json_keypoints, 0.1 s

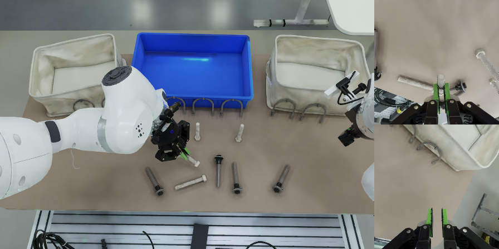R 367 -409 190, 39 -23 -89, 47 -78 41, 16. L 347 33 70, -8 -36 -93, 82 -56 14, 10. Camera -1 0 853, 49 3 -87, 2 -100 -2
{"right": {"points": [320.1, -381.0, 296.6, 358.9, -394.6, 182.4, 376.0, -423.0, 197.4]}, "left": {"points": [356.5, 76.0, 181.4, 358.8, 25.0, 71.8, 334.6, 41.6, 67.6]}}

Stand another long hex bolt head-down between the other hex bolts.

{"right": {"points": [319.8, -381.3, 296.5, 358.5, -394.5, 182.2, 375.9, -423.4, 197.4]}, "left": {"points": [352.5, 51.2, 195.5, 360.7, 15.1, 80.9, 345.5, 27.6, 77.6]}}
